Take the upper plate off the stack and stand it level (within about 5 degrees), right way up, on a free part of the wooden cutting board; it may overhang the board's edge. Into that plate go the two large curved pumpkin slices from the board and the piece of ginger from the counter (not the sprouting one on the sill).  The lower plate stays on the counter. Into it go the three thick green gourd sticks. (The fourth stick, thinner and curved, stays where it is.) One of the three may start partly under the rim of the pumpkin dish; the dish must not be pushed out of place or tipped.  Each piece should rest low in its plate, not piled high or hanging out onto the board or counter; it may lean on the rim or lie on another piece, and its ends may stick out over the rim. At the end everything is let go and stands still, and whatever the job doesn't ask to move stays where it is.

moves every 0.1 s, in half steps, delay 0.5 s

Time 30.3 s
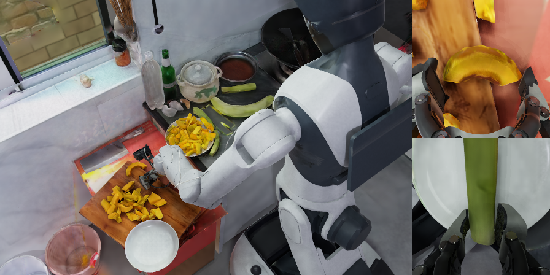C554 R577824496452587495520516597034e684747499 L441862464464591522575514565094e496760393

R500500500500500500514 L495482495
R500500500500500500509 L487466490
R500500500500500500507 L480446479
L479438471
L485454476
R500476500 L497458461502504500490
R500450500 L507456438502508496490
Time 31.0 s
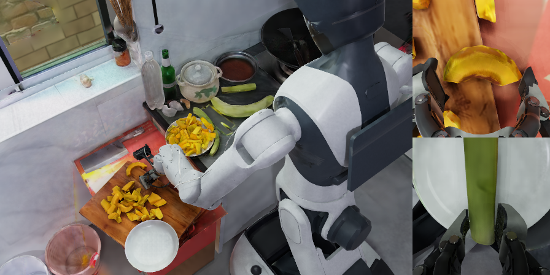C554 R577824496452587496520516597041e684747499 L440859464464591522574514565094e495758390

R479436508502504502500 L507464422500508498490
R462436514502506504500 L513476427500508498490
R456444513499506506500 L517486442500506498490
R445468518501508506500 L511490443500506498490e508474449
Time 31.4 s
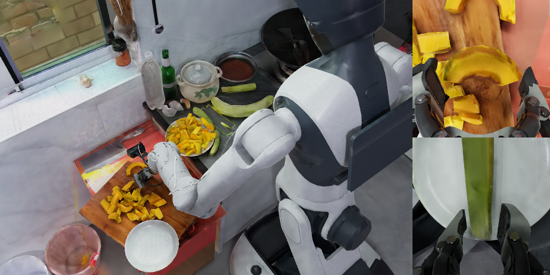C554 R577823496452588495520516597041e684747500 L437848459465591523575513565094e492753380

R433486522501512506500 L509492443502506498490e510472451
R423494521499512506500 L508496434500504498490
R450494510499506506500 L507498459
R450494512499508506500 L505500460500504498490
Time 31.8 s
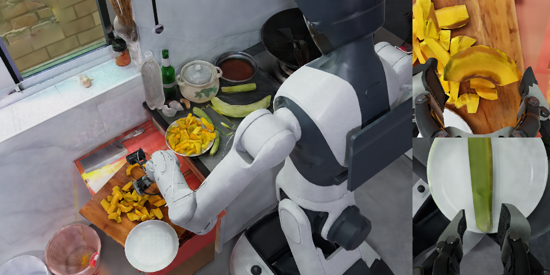C554 R573813498451587497523516596041e682748501 L439843446467591525578511562094e490747368

R441498519500512504500 L506498454
R425496521499514506500 L504502434500504500490
R450496510499506506500 L505502460
R450498510499506506500 L503504458498504498490
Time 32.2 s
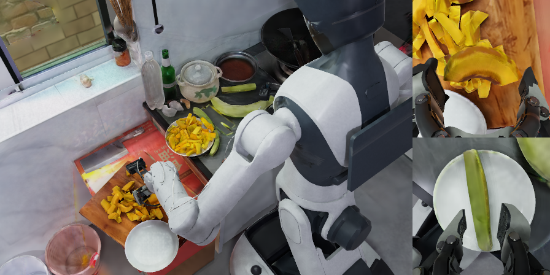C554 R562810502448586501529516594041e673756501 L441842435469591527580510559094e491741359

R442502517499512506500 L502504452
R425498521499514506500 L502508434500504498490
R452498510500506504500 L503506456
R450498510500506504500 L501506456
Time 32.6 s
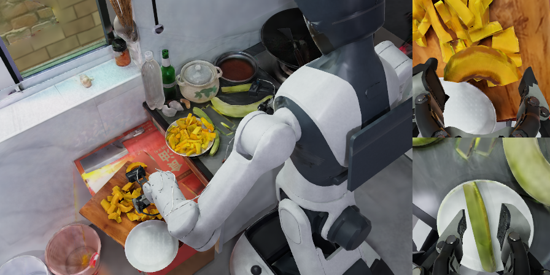C554 R551810506446584506535517592041e664762500 L441842427470591528582509557094e492736353

R442504517500510504500 L502504452500504500490e508484483
R425500521499512506500 L502510434500506498490e511480479
R452500512500506504500 L499506456
R452500512502506504500e457512487 L499510462
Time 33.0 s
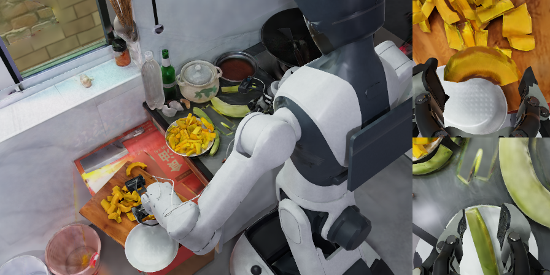C554 R539810510443582510542518589041e653766500 L442843416473592530583507555094e492730349

R440506517501510506500e445512485 L501514462500504498490
R425504519499512508500 L502520448500506498490
R454500511498506504500 L500512464
R452502510500506502500 L503516476
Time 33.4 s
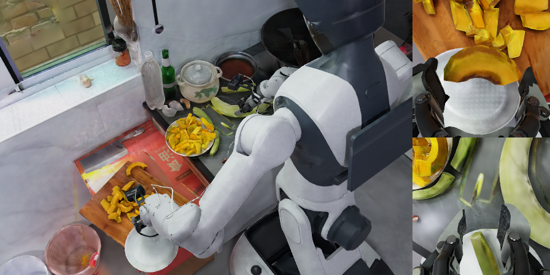C554 R528810514442580513547520586041e643769499 L442844407474592531585506553094e493728346

R439506519500510504500 L504522484
R425506521499510506500 L504528482
R454502511500506504500 L501518490
R458500511500506502500 L500516496
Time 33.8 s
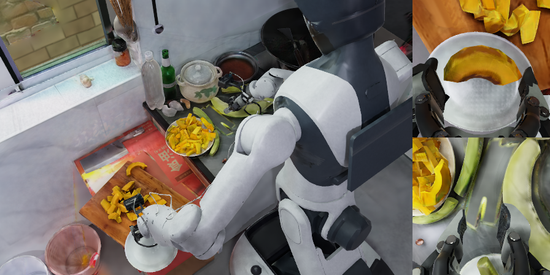C554 R518811517440578518552521583041e633770497 L442847400475591533586505551094e494727346

R456504515500508502500 L500520500
R452502514500508504500 L502522498
R460500511500506504500 L502518500
R469500508500504504500 L500514500
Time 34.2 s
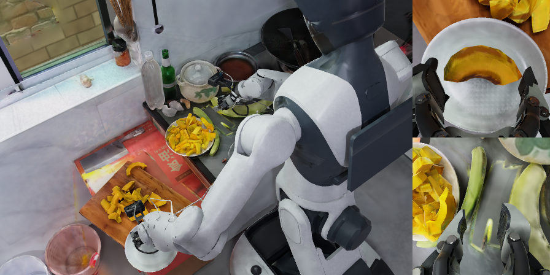C554 R507813521440577521556522580041e624770496 L442851397476591532586505551094e495730346

R481500506 L502508500
R486500502500502500500 L502508500
R483500504500504500500 L502510502
R481498504 L502512502
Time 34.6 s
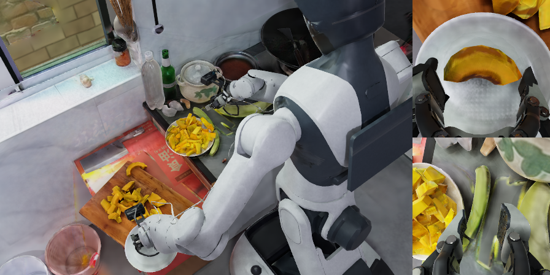C554 R500814524440576524559523577041e617769495 L442854396476591532586505551094e496733347

R483500504500502502500 L500512502
R485500506 L500512502
R485500504500502502500 L502512502
R488498503 L502508502
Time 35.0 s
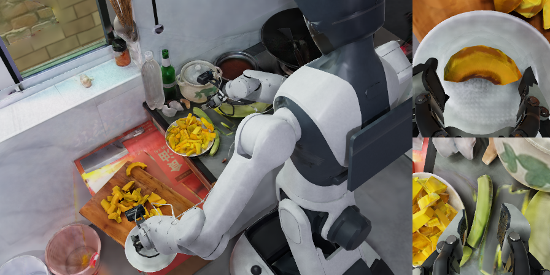C554 R496814525439575525561523576041e613768494 L442856396476591532586505551094e497735348

R492498501 L502504502
R496498500
hold
hold
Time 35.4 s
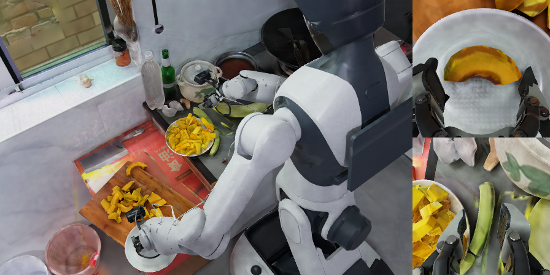C554 R493815526439575526562524575041e610767493 L442859396475591532586505551094e497737349

hold
hold
hold
R495518505500504500500 L500500500500500500515
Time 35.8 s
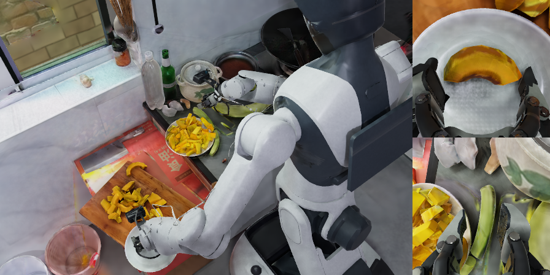C554 R493815526439575526562524575041e609766493 L442859397476591533586505551094e497738349

R493538511500508500500 L500500500500500500515
R495552507498506500500 L500500500500500500512
R496552503498504500500
R500550502 L500486500
R502546498 L500472500
R502528498 L498454500
R502512496 L498442500
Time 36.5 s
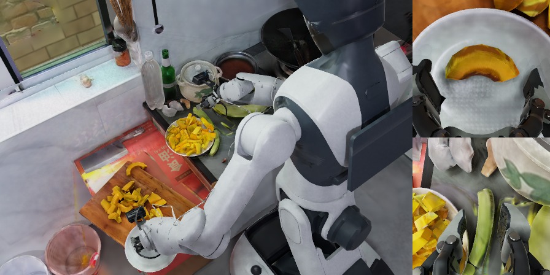C554 R491820528439574529564524573041e607766491 L442859397476591533586505551107e497737349

R500502498500500500460 L492444519
R500500500500500500460 L487450537500502502500
R502502500500500498471 L481466560502504504500
R502502500500500498473 L478482568
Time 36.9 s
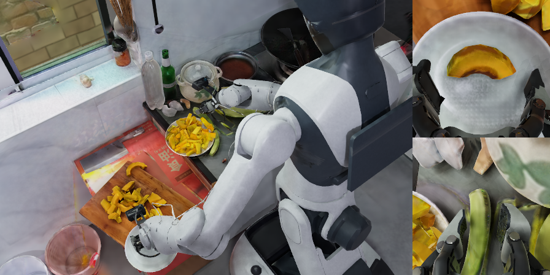C554 R491827528440574529565524572041e605766490 L442855397476591533586505551107e496734348

R513484510500496500473 L477488576503502504500
R522466517500490500473 L476488578505500505500
R527444513502486500490 L480492566
R524432501502486500490 L479492556504500502500
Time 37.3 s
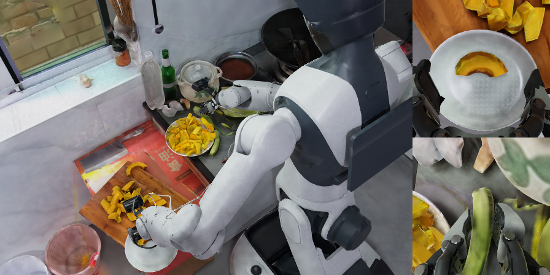C554 R491828528440574529565525572028e605766490 L440845403475591533587506549107e493728347

R519428494502488502490 L480492548502502504500
R536450482504486500490 L484494546e504530521
R552470468504484500490 L484496548502500502500e505532523
R563482459504482498490 L482494550504500502500
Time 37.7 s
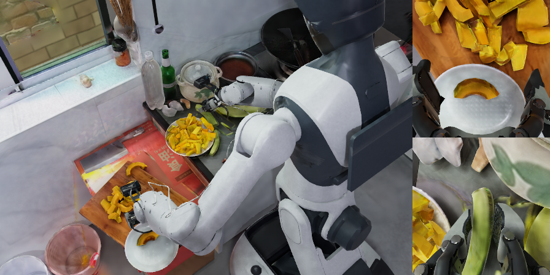C554 R494822530439575525561524575028e609767493 L436843417474590535587506549107e492732350

R564490457504482498490 L482496550
R564496457504482498490 L484498548502500502500
R566502456504484497490 L484498548502500504500
R542502471502490498490 L490498531
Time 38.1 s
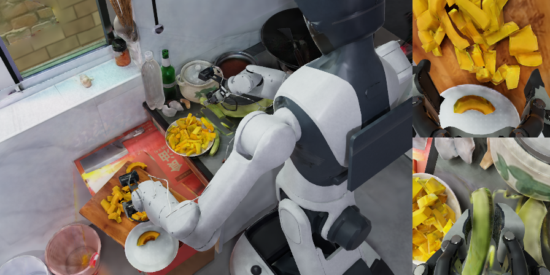C554 R499812527436574521554524581028e617768497 L434842425473589535588508548107e492737354

R542500471502488498490 L490500531502500502500
R553498462502486498490 L486504535
R564500453504484498490 L484504546502502502500
R542502469502490498490 L490502533
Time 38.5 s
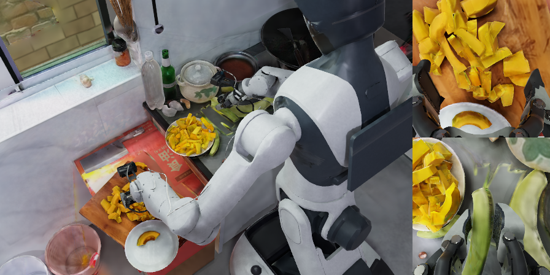C554 R512810519435574515544521587028e631770498 L430842435471588537588509547107e491742360

R542502471502490498490 L490502531
R551498462504486498490 L488506535502500502500
R564500453504482498490 L486506547
R544500471502488498490 L492504531
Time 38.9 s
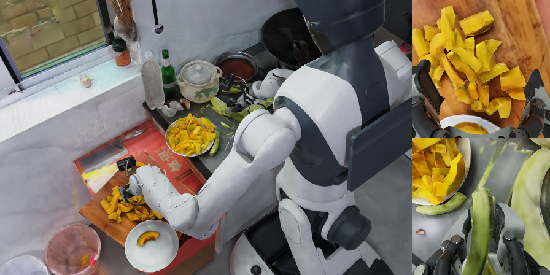C554 R521809512434575511537519591028e641770498 L428842442470588537588510547107e491745365

R544502471502490498490e543490491 L490504531
R551498462502486498490e552486490 L486508535500500502500
R564500453502484498490 L486510547502502502500
R544498473502490498490 L490506531
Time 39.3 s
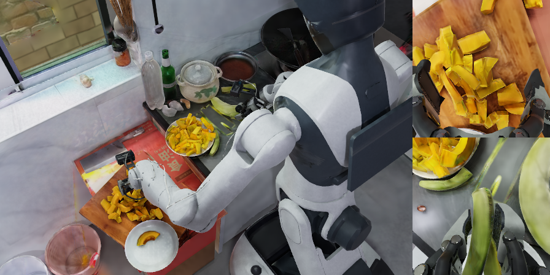C554 R532809504434575506527516595028e652768497 L426843450469587539588511546107e490749372

R544508473502490498490 L488508535502500502500
R546514467504486498490 L485514542
R546518467502486498490 L490512547502500502500
R529526479502492498490 L487508539
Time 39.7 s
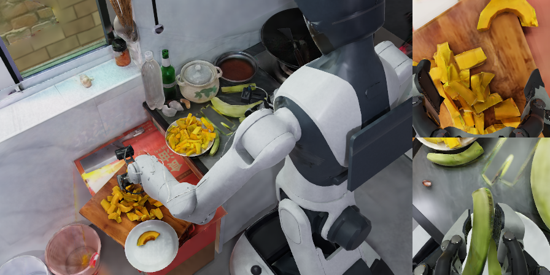C554 R541809497434576501519515597028e662765496 L423845457468586539588512546107e490752379

R518532488 L488510531502500502500
R511534489 L490508529
R509524493 L494506519
R504520497 L495504511
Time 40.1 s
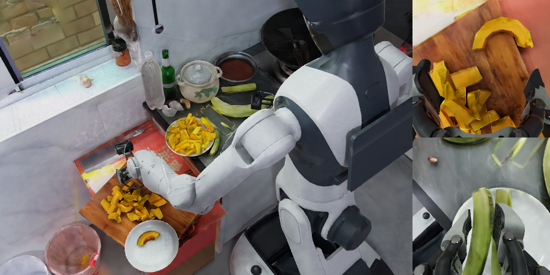C554 R549811492435576498512513598028e669762496 L421847464467586540588512546107e489753386

R502518498 L495502507
R502518498 L497504508
R500516496 L497502508
R498514496 L499502508500502502500
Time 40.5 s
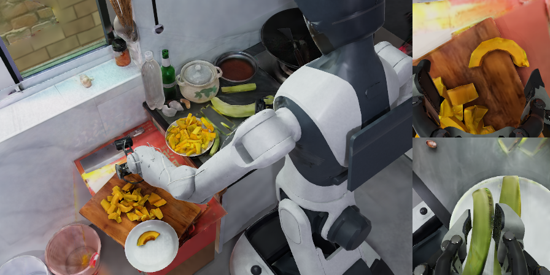C554 R552817490435576497510512599028e672760495 L419848470466585541588513546107e489754395

R498514496 L497502506
R500512498 L500504504
R502510500
R504506500
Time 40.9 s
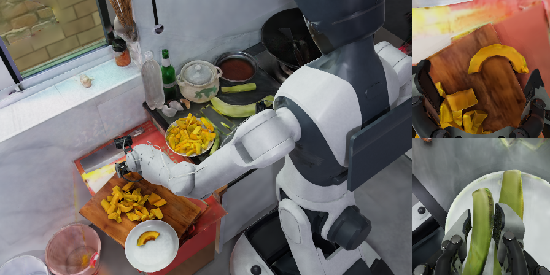C554 R552820490435576498510512599028e672761495 L419849472466585541588513546107e489754398

R502504500
R502504500
hold
hold
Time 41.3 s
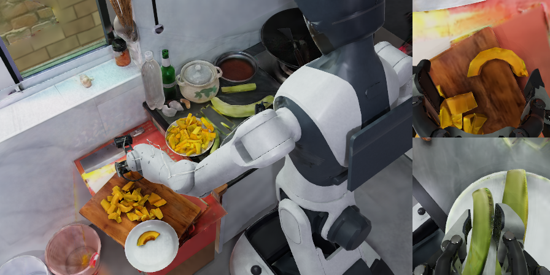C554 R552821489435576497510512599028e672761494 L418849473466584541588514545107e489754399

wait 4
L508514503500498500500
L515528506
L515524506
L508520503500496500500
L503520504
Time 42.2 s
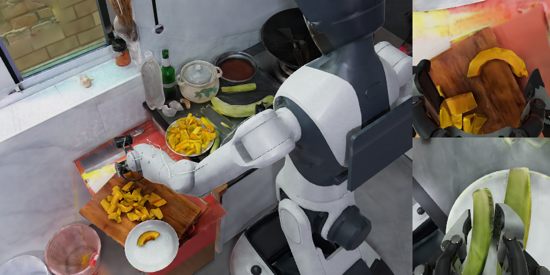C554 R552822489435576497510512599028e672761494 L418849473466584541588514545107e489755400

L507524505
L506516503
L504512502
L502514500
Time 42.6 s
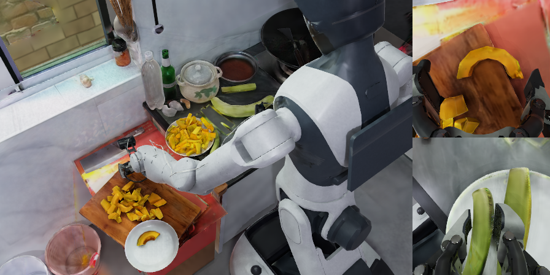C554 R552822489435576497510512599028e672761494 L421854474465584541588514546107e491755403

L502514502
L502514502
L502512502
L502506500500500500470
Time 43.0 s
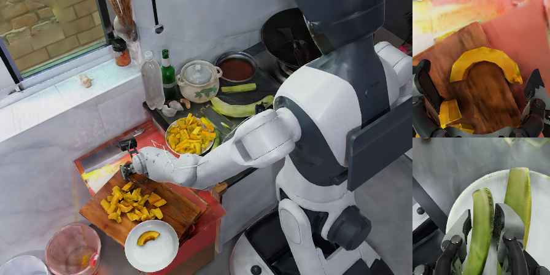C554 R552822489435576497510512599028e672761494 L422857474465584541587514547107e492756407

L500500500500500500470
L500500500500500500480
L498502496500498500483
L498502496500498500483
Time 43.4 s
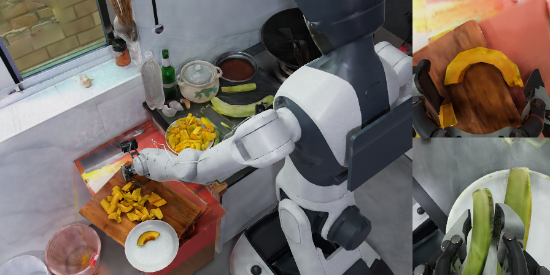C554 R552822489435576497510512599028e672761494 L422860475465584541587514547107e493755411

L500502498500500498483
hold
hold
hold
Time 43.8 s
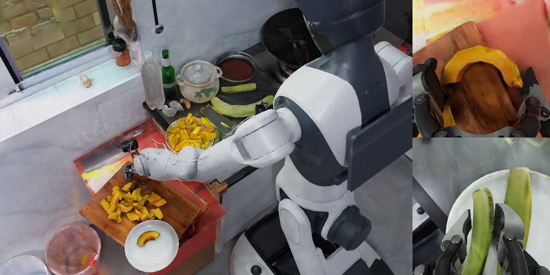C554 R552822489435576497510512599028e672761494 L422860475465584541587514547096e493755412

hold
R500500500500500500514
R500500500500500500511
R500500500500500500509
hold
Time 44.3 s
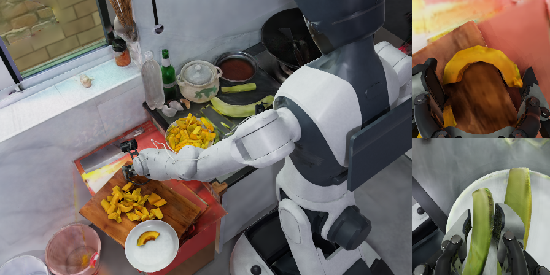C554 R552822489435576497510512599028e672761494 L422860475465584541587513547096e493755413

hold
hold
hold
hold
R500470500
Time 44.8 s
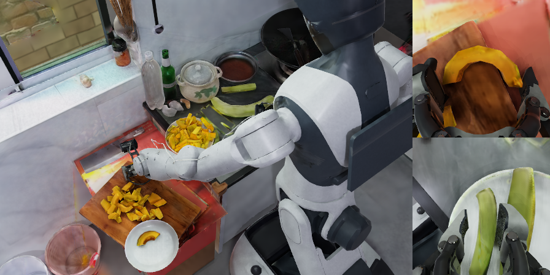C554 R552822489435576497510512599037e672761494 L422860475465584541587513547096e493755413

R500442500
R491428509504492502500
R487432521510486499500
R489452527518478498500
R487470525522470499500
R491486525525468495500
R489490527525468493500
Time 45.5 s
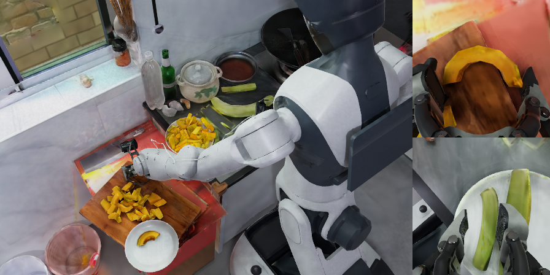C554 R553815489437577496508511599037e672760496 L422860475465584541587513547096e493755413

R486492529525468495500
R484492530525468495500
R488492529523468495500 L498492496
R486490529523468495500 L495482493
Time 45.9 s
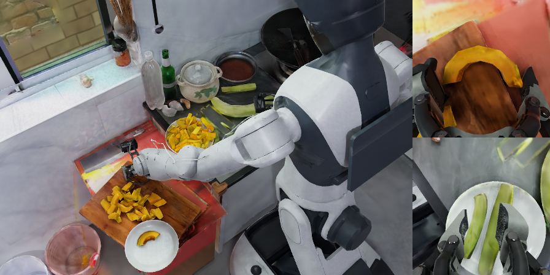C554 R551809494440580496489497599037e669758503 L422860475465584541587513547095e493755413

R486492531525468495500 L487468492
R486492529525468495500 L478454495
R487494527523468495500 L479446487
R487494525523468495500 L483444478
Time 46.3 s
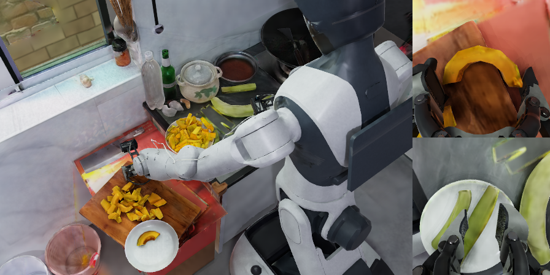C554 R550808499445583496466482592037e664756508 L423860475466585541588513547095e492755411

R487494523525468495500 L494450467
R487494521523468495500 L503456462
R487494521523468495500 L514468453502502500490
R487494523523468495500 L518474450
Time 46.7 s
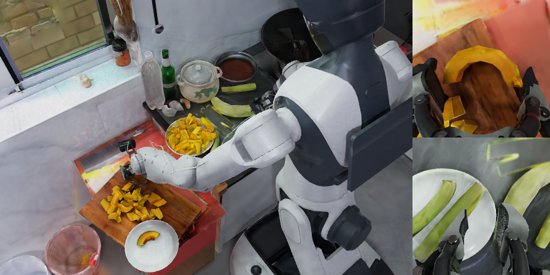C554 R548808505450587498445470578037e659754513 L421854472466585541587512547095e491755400

R487496521523466493500 L522480448500504500490
R487496521523468493500 L524482449
R485496520523468495500e475460539 L522482448
R485498520523466495500e475450543 L522484448502502500490
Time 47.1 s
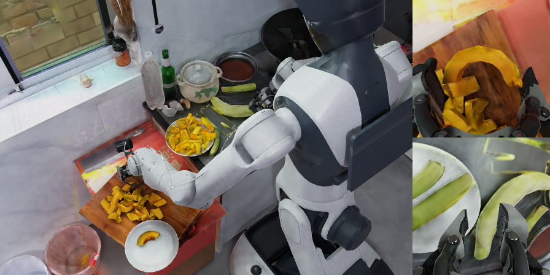C554 R547808510454589502428461557037e655752517 L422846464467585541588512547095e490753386

R490498531527466493500 L522486448
R490498529525468493500 L521488446502504500490
R489500523521468492500 L518490448e514480451
R487500521517466490500e463436540 L519492446502504500490e516480454
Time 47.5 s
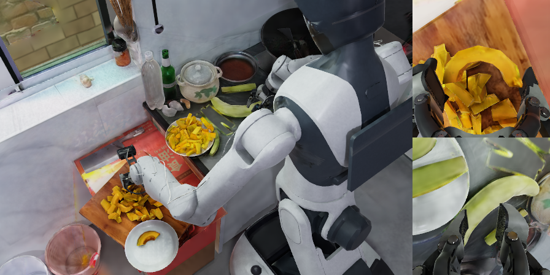C554 R545808513457590506415458532037e650749522 L427843453468585541588511545095e491750373

R487498527518464488500e456420545 L518492448
R484494534520464488500 L519494444500502498490
R486498533520464488500 L519496446
R486500529518464488500 L517496446500504500490
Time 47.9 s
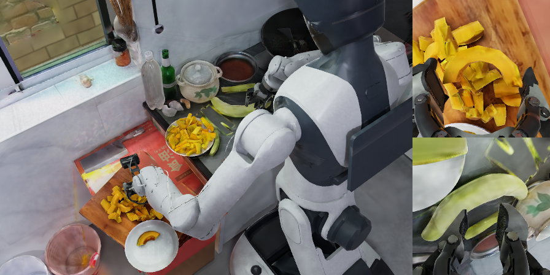C554 R543808519460591512409459504037e645740528 L431842442469585543589510544095e492745362

R486502529518464488500e445422520 L517498446
R484500530518464488500e438414517 L517500446
R486500535520464486500 L517502446502502498490
R484500534520464486500 L517502446
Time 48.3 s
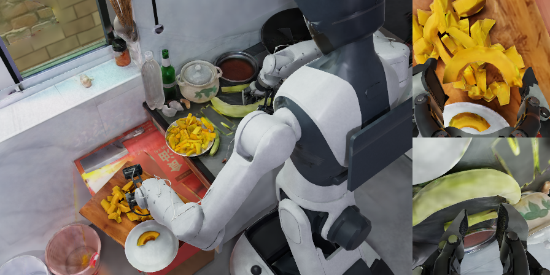C554 R541809524464592513408468476037e637728535 L435842430471585544590509543095e495740354

R484502528518464488500 L513502443500502500490
R484502528518464488500e439438491 L517502446500504500490
R486504531518464486500e437442486 L515502445e517484478
R486504535520464486500 L515502443502502500490e519486480
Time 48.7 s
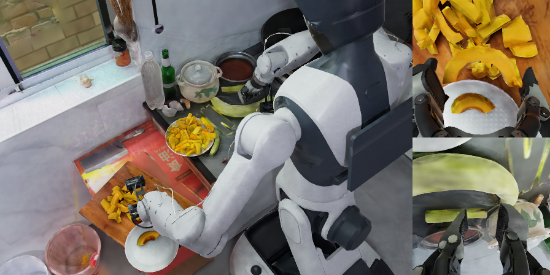C554 R539810530469594515415480451037e627715537 L440842419472585545591507542095e496734348

R484504532520464488500 L515502443502502498490
R484506528518464486500 L515504443
R484508530518466486500 L512506447
R482508530518466488500 L514510451500504500490
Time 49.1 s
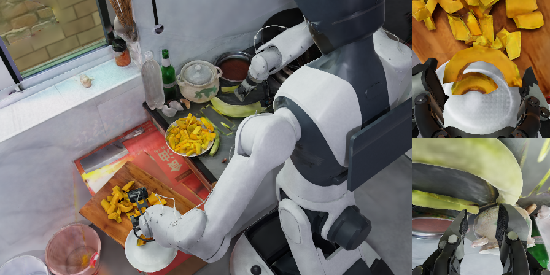C554 R537811535472594518428491432037e618706536 L442843409474585545591507540095e497730344

R484508528516464486500 L511516461
R486508529518464486500 L508520469
R484506528518466488500 L506522483
R487508525516466488500 L503524490
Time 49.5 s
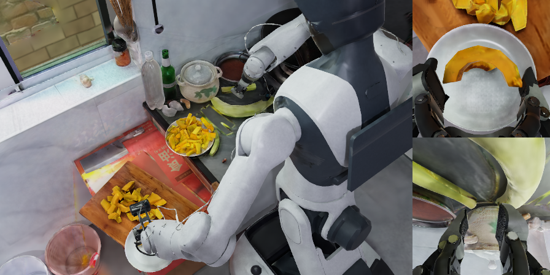C554 R533813542475594523450508414037e608700533 L446845395475585546592506540095e500727340

R487506525518466486500 L500526498
R489506525518466488500 L500526502
R490504513511478493500 L499514508
R495504511509486493500e472492479 L497512510
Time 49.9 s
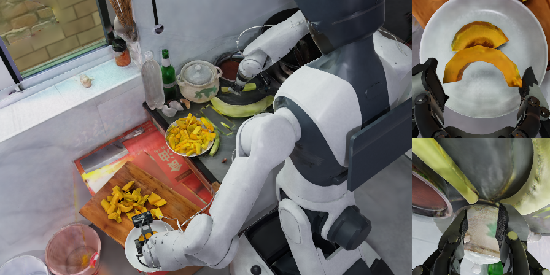C554 R530815548476593528474522406037e600698529 L448849387476586546592505539095e502728340

R493504509507484493500e469490474 L497512510
R493502511509482493500 L497514510
R495500511509486495500 L497510510
R495502507504490497500 L497510510
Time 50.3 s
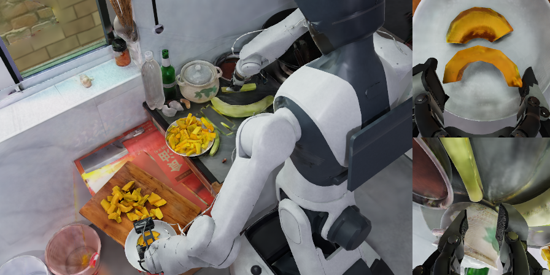C554 R528816553477592533496533406037e594698525 L449854386476586546592505539095e503732341

R495502505504492497500 L497510510
R498504504504492497500e478494479 L497512510
R500504498502494498500e480492481 L497506510
L499500510
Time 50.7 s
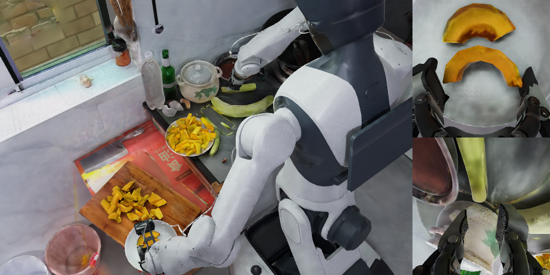C554 R527816555477591535508537408037e590697522 L449857386476586546592505539095e504735343

L497496510
L497496510
L497496510
L497496510
